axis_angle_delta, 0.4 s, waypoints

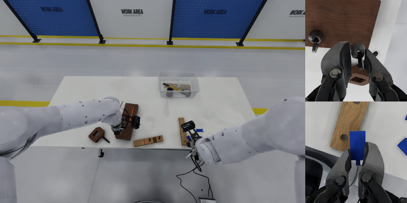R 411 -195 59, 43 13 -89, 38 -92 5, 19. L 449 214 86, 0 0 -100, -100 -2 0, 17. Camera 174 14 808, 56 2 -83, 3 -100 -1

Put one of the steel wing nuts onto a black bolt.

right position: 0.2 5.5 0.7; rotation: -0.43 0.50 -0.75 3.1; gripper: 1.5
left position: 0.1 -0.1 0.1; rotation: 0.00 0.00 1.00 22.9; gripper: 0.0
